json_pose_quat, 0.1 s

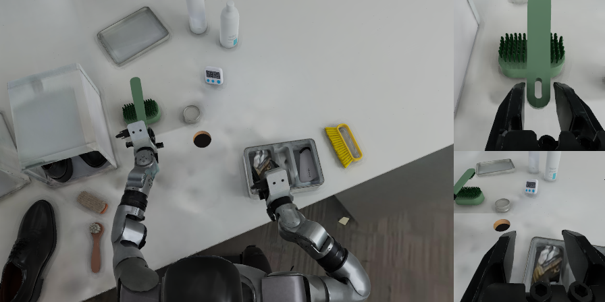R 290 -129 217, 90 27 -36, 28 -96 0, 44. L 454 205 89, 84 17 -52, 21 -98 0, 26. Camera 34 -37 1066, 33 0 -94, -4 -100 -1
{"right": {"position": [0.290, -0.129, 0.217], "rotation": [0.083, -0.815, -0.117, -0.562], "gripper": 0.044}, "left": {"position": [0.454, 0.205, 0.089], "rotation": [0.049, -0.866, -0.092, -0.489], "gripper": 0.026}}

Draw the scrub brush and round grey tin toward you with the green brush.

{"right": {"position": [0.289, -0.129, 0.217], "rotation": [0.084, -0.815, -0.118, -0.562]}, "left": {"position": [0.456, 0.206, 0.091], "rotation": [0.051, -0.865, -0.089, -0.491], "gripper": 0.000}}
